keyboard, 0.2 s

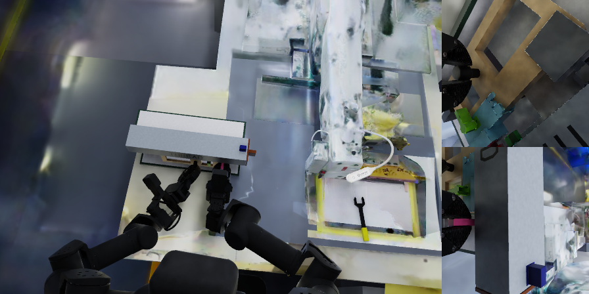R 20 1273 428, 10 52 85, 99 0 -13, 10. L -85 1358 447, 46 35 82, 70 -71 -9, 20. Camera 1441, 1 93 37, 100 -1 0

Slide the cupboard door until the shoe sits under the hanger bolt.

R> d5 x10 L> x20
